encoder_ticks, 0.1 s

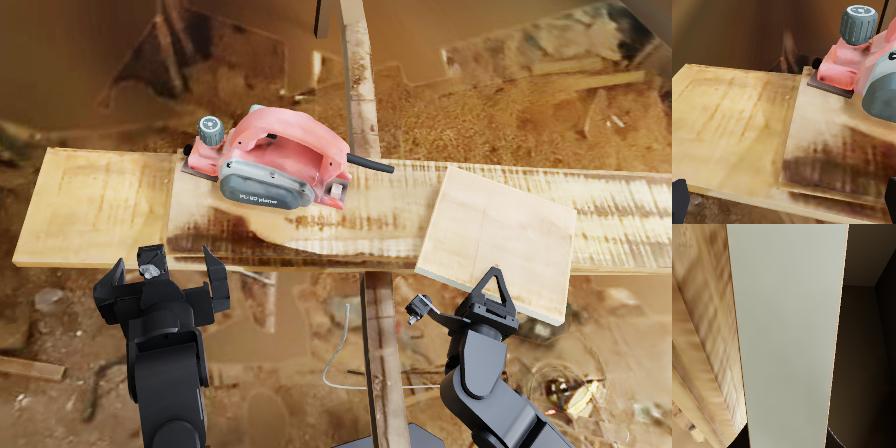R joints 13 10 27 -111 86 8 66, 330 -220 77, 79 -61 -4, 6 1 100, 18. L joints -1 -6 1 113 5 0 -42, 446 224 110, 93 -2 -36, -3 -100 -3, 99. Camera 170 155 694, 42 -24 -87, -28 -95 13
2200,2166,2350,786,3026,2135,2795,18,2032,1977,2054,3332,2101,2048,1569,99

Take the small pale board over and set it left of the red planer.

2194,2168,2343,642,3023,2248,2804,0,2031,1976,2056,3354,2103,2049,1546,99
